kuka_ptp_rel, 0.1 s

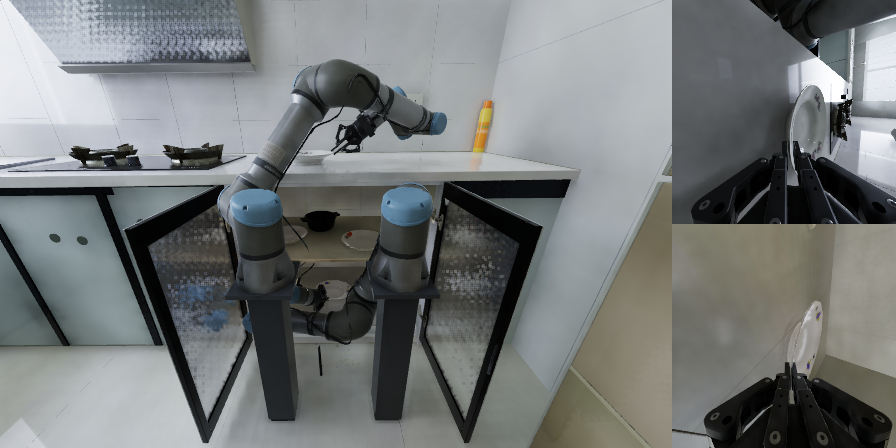R joints -21 -252 61 80 -40 -165, 444 44 -677, 65 -46 -60, 58 -21 79, 4. L joints 36 -50 65 120 63 -63, 450 -6 49, -2 79 -61, 4 61 79, 12. Camera -559 -12 146, 93 0 -38, 0 -100 -1

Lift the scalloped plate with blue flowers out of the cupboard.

R: PTP_REL {A1 -1.74, A2 0.51, A3 -1.48, A4 -1.92, A5 -0.93, A6 3.90}
R: GRIP(0.0)
L: PTP_REL {A1 -0.70, A2 0.39, A3 -1.64, A4 1.21, A5 0.41, A6 -0.23}
L: GRIP(12.2)
